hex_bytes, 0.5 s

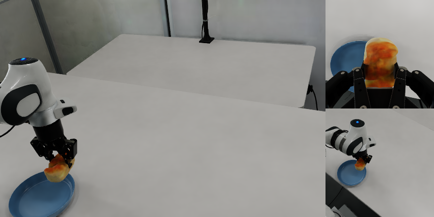R -392 643 714, -3 100 -2, 98 2 -21, 51. Camera 731, -7 55 83, 99 12 0

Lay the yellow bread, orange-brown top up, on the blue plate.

6346848A37F180B80C6CC
